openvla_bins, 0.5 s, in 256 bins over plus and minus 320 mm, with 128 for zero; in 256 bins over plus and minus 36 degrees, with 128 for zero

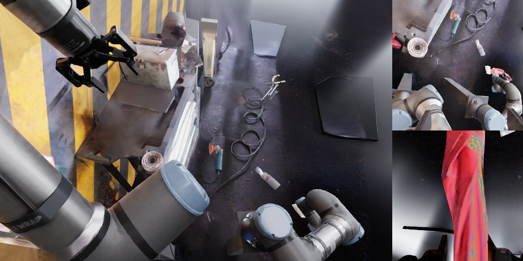R 934 492 1469, 40 -13 91, -91 -20 37, 45. L -172 -112 469, 34 42 84, 90 -41 -16, 87. Camera 1850, -2 -57 -82

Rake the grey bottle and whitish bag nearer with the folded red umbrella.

126 129 127 130 127 126 18 128 128 128 128 128 128 253
